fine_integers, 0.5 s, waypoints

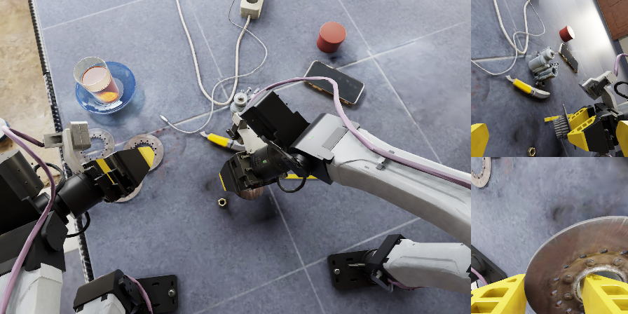R 200 15 98, -4 56 -83, 25 -80 -55, 38. L 239 187 187, 59 -71 -38, -21 -59 78, 94. Camera 59 34 694, 30 -4 -95, -12 -99 0
20022,1482,9773,-25219,-3340,-513,3785,23857,18706,18719,20509,1318,8165,9440

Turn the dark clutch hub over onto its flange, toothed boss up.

19716,312,16164,-20356,-3028,-1785,0,23466,13059,18867,17650,-368,6721,9440
